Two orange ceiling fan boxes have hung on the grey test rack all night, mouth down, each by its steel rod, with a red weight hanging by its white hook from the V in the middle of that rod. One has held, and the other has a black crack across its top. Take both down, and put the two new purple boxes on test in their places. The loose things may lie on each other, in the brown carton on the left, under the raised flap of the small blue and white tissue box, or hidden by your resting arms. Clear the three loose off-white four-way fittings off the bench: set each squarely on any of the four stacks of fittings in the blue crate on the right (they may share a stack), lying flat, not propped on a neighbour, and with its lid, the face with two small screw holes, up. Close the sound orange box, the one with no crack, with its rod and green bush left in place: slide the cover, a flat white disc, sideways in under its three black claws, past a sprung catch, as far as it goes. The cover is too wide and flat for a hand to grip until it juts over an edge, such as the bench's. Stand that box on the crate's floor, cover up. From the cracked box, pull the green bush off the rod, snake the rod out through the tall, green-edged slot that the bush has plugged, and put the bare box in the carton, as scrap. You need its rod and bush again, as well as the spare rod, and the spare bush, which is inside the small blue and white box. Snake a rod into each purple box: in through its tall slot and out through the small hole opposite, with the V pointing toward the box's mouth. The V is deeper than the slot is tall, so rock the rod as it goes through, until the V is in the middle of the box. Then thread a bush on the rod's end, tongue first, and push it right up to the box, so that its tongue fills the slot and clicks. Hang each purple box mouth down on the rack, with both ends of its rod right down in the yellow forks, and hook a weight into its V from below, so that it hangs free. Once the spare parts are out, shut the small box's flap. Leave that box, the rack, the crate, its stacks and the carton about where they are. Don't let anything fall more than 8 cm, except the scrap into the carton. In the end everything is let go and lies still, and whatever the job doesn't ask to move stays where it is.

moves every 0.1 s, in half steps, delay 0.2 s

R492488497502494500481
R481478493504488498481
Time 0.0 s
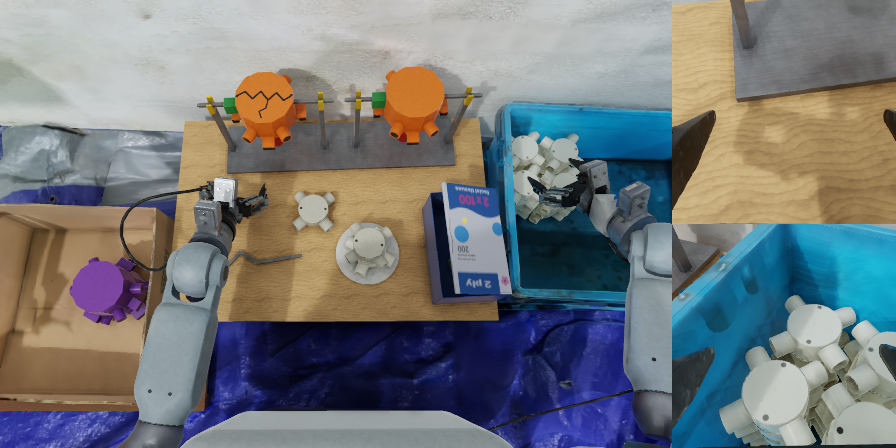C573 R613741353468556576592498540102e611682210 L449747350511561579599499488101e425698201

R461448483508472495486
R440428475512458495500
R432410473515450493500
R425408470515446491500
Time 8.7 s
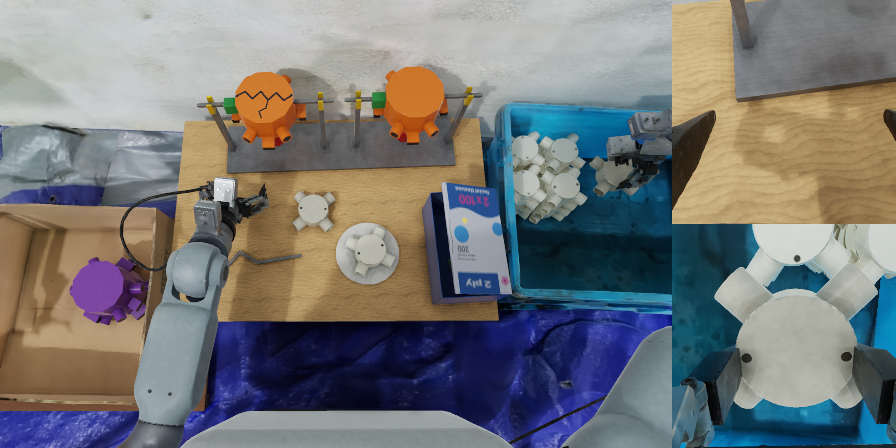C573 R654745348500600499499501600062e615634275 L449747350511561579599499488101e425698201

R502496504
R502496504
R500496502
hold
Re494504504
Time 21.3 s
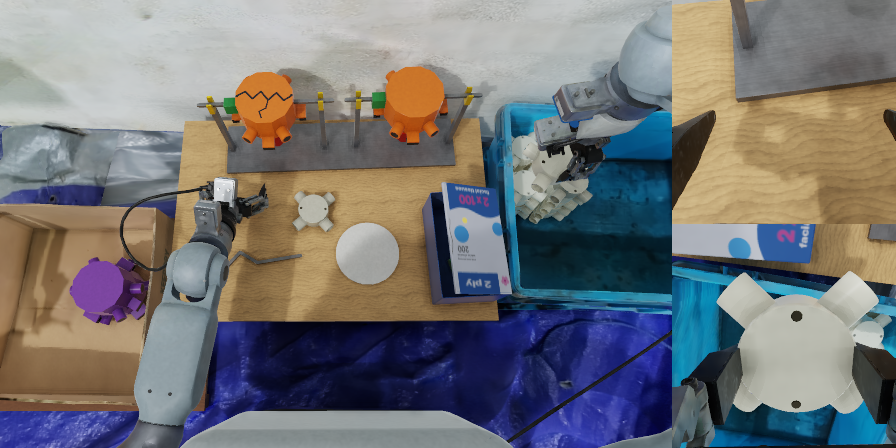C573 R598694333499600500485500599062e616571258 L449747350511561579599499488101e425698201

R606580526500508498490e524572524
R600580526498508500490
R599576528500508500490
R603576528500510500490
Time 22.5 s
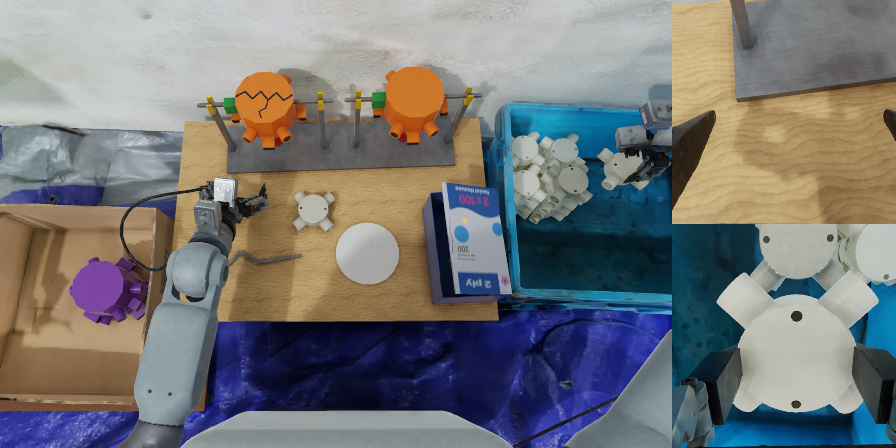C573 R652734348499600499498501600062e615616278 L449747350511561579599499488101e425698201

hold
hold
hold
hold
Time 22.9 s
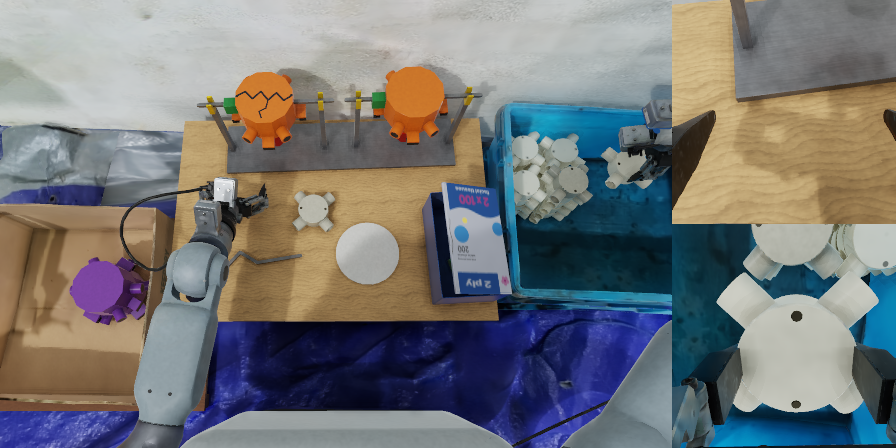C573 R654735348500600499499501600062e614619279 L449747350511561579599499488101e425698201

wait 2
R490502499
R480504500
R458510499
R442514497
R421518496
R415518497498496502490
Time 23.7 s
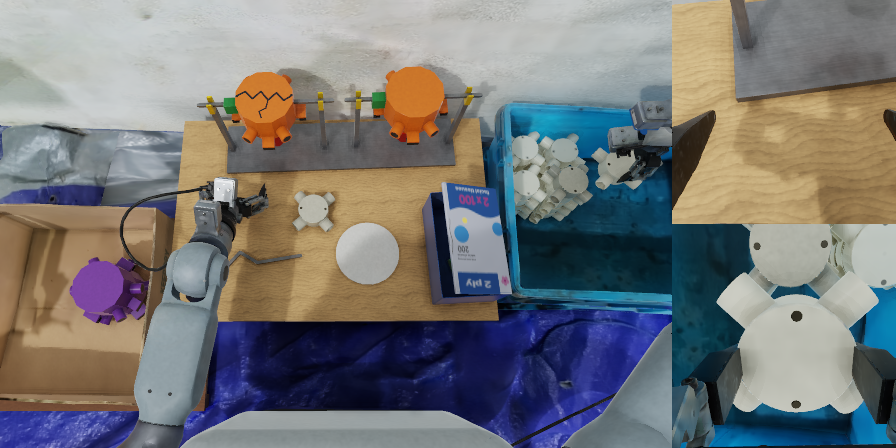C573 R648737349500600499499501600062e614616279 L449747350511561579599499488101e425698201

R440530497
R466542499
R490542495e498532502
R500534496e500530500
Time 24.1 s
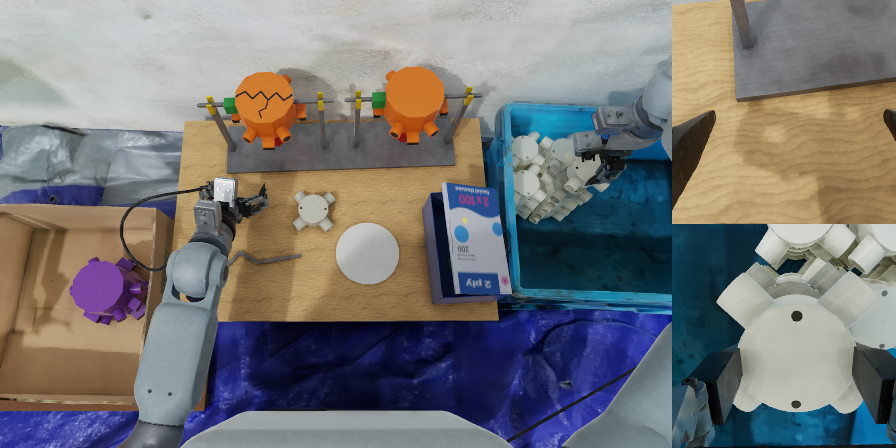C573 R634742349499600499497501600062e613614280 L449747350511561579599499488101e425698201

R502516502500502500518
R506506500500502498518
R502502498500500498516
R500500498500500500505
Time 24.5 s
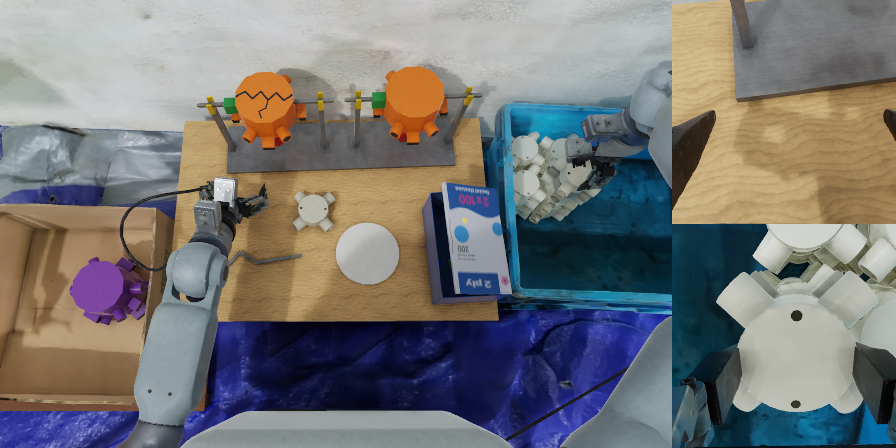C573 R634747348499600498497502600068e612618280 L449747350511561579599499488101e425698201

hold
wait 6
R500492500
R500482500
R500456500
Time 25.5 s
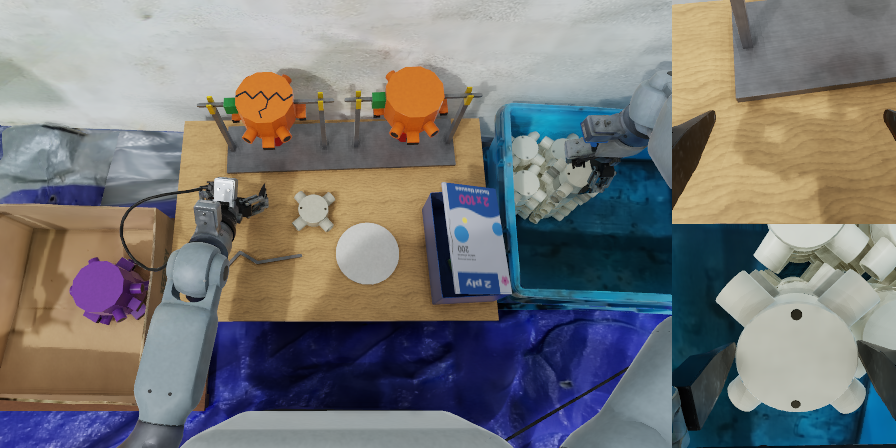C573 R634747348499600498497502600078e613617280 L449747350511561579599499488101e425698201

R500438500
R490424503500500500505
R480420502500500502505
R446418496501500508500
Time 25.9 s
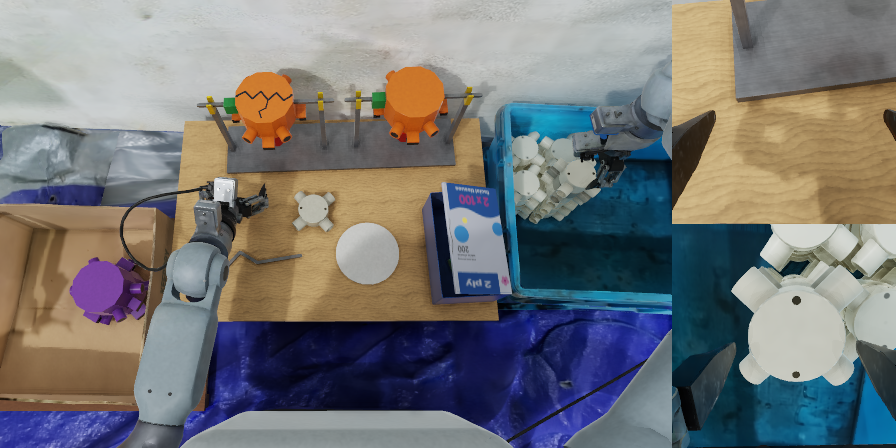C573 R634738348499600498498502600079e615611278 L449747350511561579599499488101e425698201

R419416492501500512500e531450457
R395420488501500516500e531458455
R385422493504500520500
R383430491501498518500
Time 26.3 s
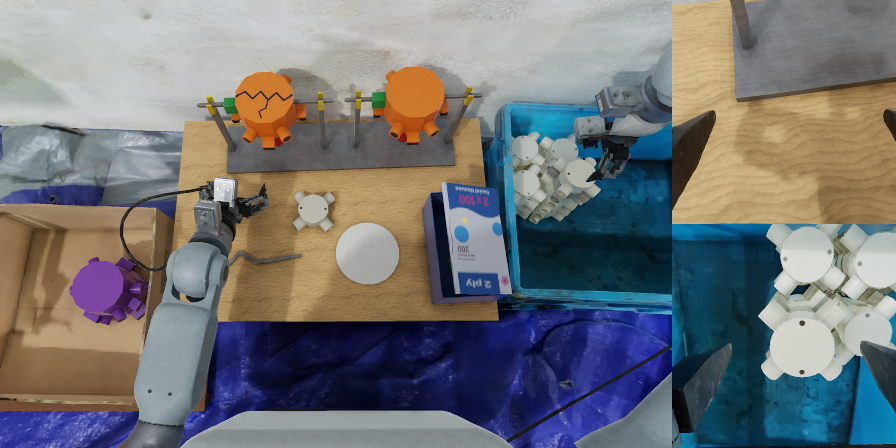C573 R624722346494600498499502600083e619600271 L449747350511561579599499488101e425698201

R389436491501500516500
R381446487501500518500
R374452484502500520500e516500479
R368468482500500520500e515514485
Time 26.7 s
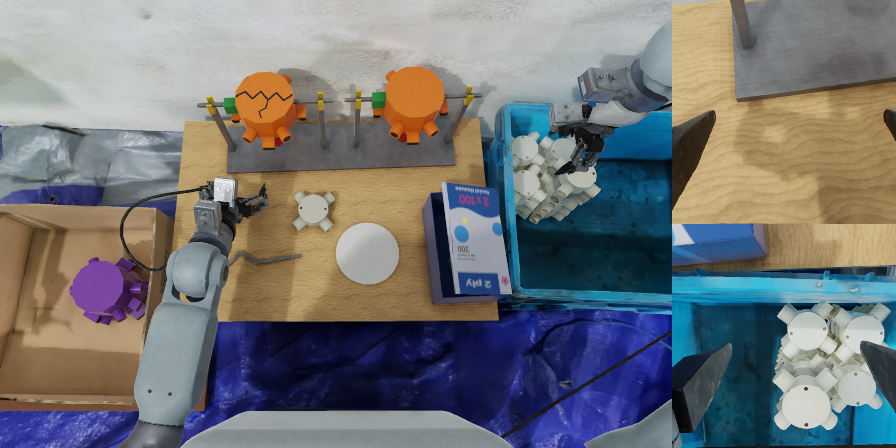C573 R601709345482598499500501600083e622594266 L449747350511561579599499488101e425698201

R364478485500500520500
R364496481500500520500
R368504480502500520500
R370518478500498520500
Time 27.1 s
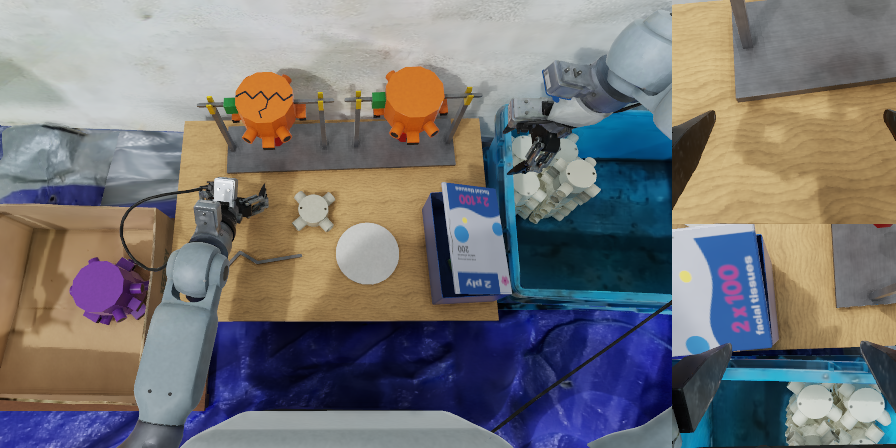C573 R579703342470595500501501600083e624595263 L449747350511561579599499488101e425698201

R370524478499498518500e496542520
R372538478499500518500e494554525
R370546476500500520500
R380560475497500518500
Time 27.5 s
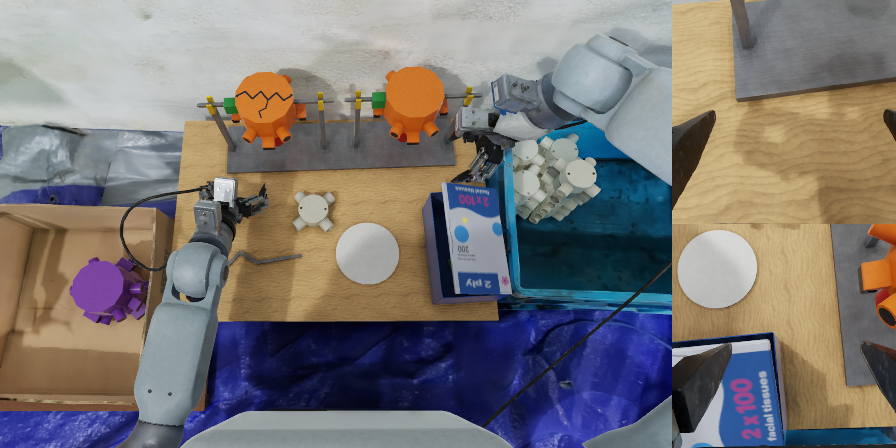C573 R550706339456590502503499600083e623600267 L449747350511561579599499488101e425698201

R386564477499500516500
R396572478499500514500
R400574478497498514500e470574532
R406580481497500514500e468584531
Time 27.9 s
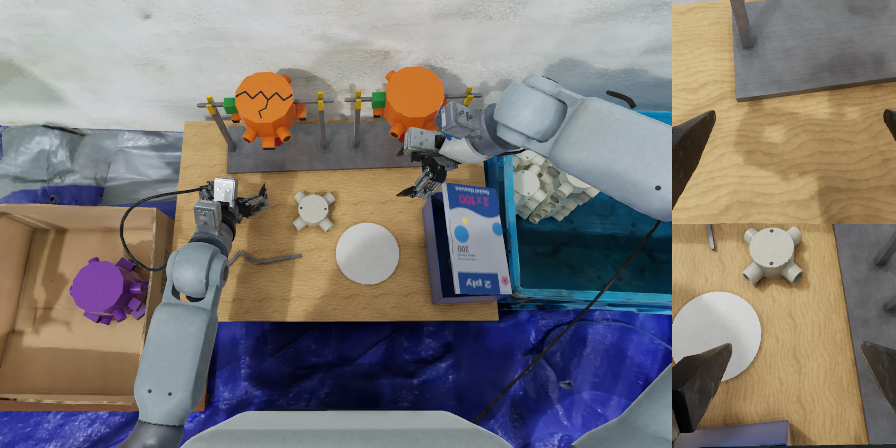C573 R526717337445584503504499600083e619610274 L449747350511561579599499488101e425698201

R409584487499502516500
R413582485499502514500
R420576484499502512500
R445554490499500508500
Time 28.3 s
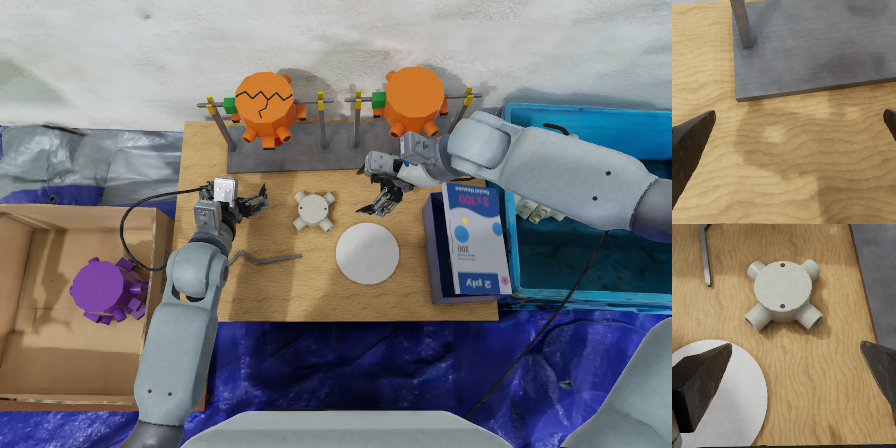C573 R507732334437577503504499600083e612624280 L449747350511561579599499488101e425698201

R465536493498500504500
R486516503
R492506501e500514496
Re504510496
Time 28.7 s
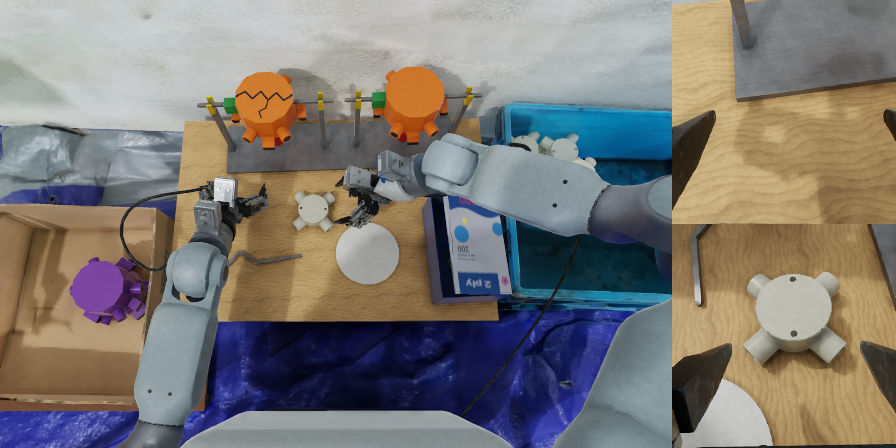C573 R498742332433574503504500600083e606633283 L449747350511561579599499488101e425698201

hold
hold
hold
hold
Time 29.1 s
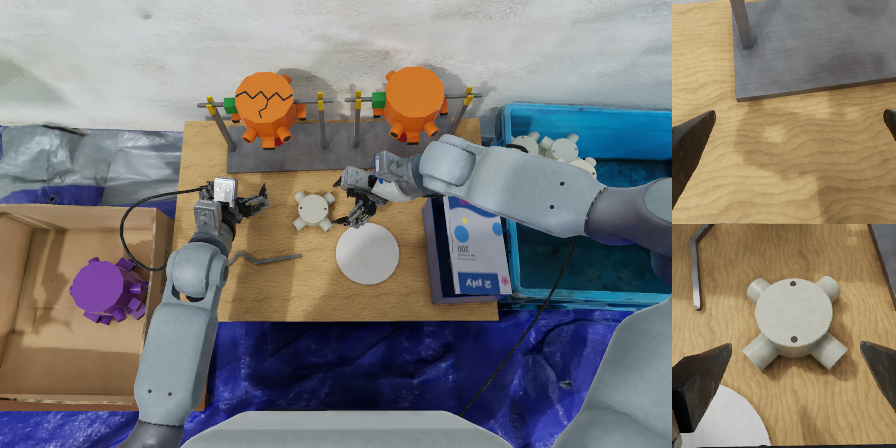C573 R497742332433574503505500600083e605634283 L449747350511561579599499488101e425698201

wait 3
R496504500
R490510501
R474524500
R462536499
R462536499
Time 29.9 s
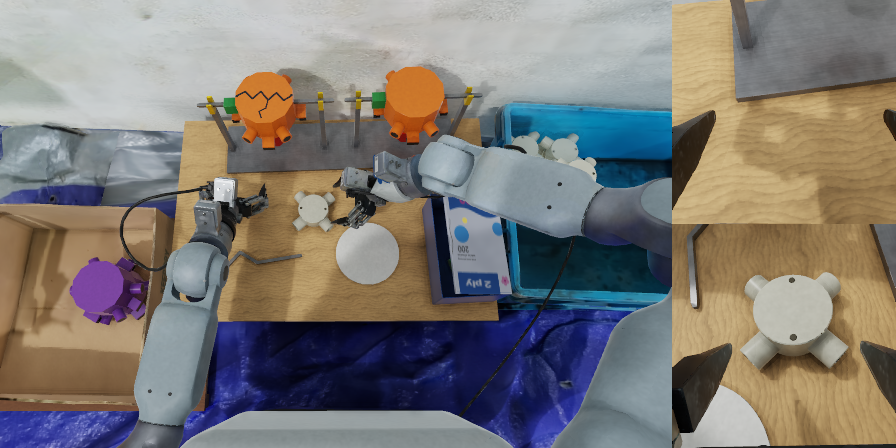C573 R496744332433574503505500600083e604636284 L449747350511561579599499488101e425698201

R468532501
R470528504
R472528502
R478520502
